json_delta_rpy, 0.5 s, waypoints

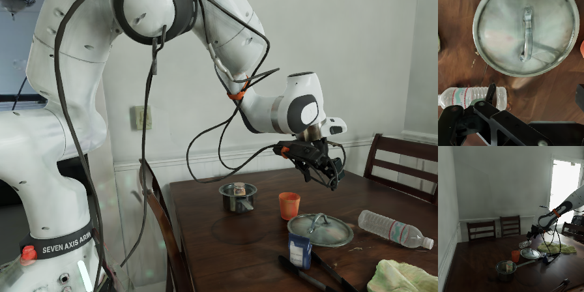R 616 -303 184, 30 -7 -95, 22 98 0, 88. Camera -127 -606 482, 70 68 -21, 69 -72 -4

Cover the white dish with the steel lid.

{"arm": {"position": {"x": 3.4, "y": 1.2, "z": 0.0}, "rotation": {"roll": 0.7, "pitch": -0.5, "yaw": 0.1}}}
